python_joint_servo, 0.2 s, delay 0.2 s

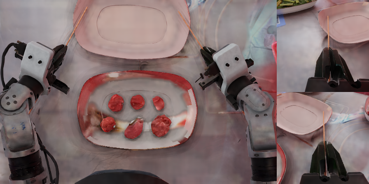R joints -17 -24 2 -5 11 29 34, 324 -134 38, 71 50 -49, 56 -83 -3, 1. L joints -16 14 17 -13 8 40 -47, 322 164 39, 76 -42 -49, -46 -89 3, 1. Camera 148 -1 851, 11 1 -99, 2 -100 0
right.servo_j([-0.304, -0.420, 0.029, -0.091, 0.191, 0.513, 0.594])
right.gripper.move(0.001)
left.servo_j([-0.272, 0.244, 0.288, -0.231, 0.148, 0.694, -0.813])
left.gripper.move(0.001)

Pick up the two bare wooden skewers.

right.servo_j([-0.319, -0.426, 0.023, -0.091, 0.192, 0.501, 0.599])
right.gripper.move(0.000)
left.servo_j([-0.282, 0.253, 0.290, -0.233, 0.144, 0.665, -0.813])
left.gripper.move(0.000)
